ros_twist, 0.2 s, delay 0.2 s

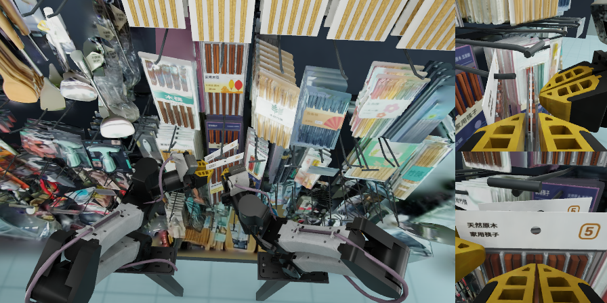R 226 -22 977, 91 40 -9, 41 -91 3, 0. L 224 34 989, 42 -91 -8, -91 -42 1, 9. Camera -170 -27 1713, 54 1 -84, 5 -100 2

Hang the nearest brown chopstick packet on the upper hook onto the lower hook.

right_twist: {linear: {x: 0.025, y: 0.006, z: 0.000}, angular: {x: 0.00, y: 0.00, z: 0.00}}
right_gripper: {position: 0.000}
left_twist: {linear: {x: 0.001, y: 0.003, z: 0.000}, angular: {x: 0.00, y: 0.00, z: 0.00}}
left_gripper: {position: 0.000}
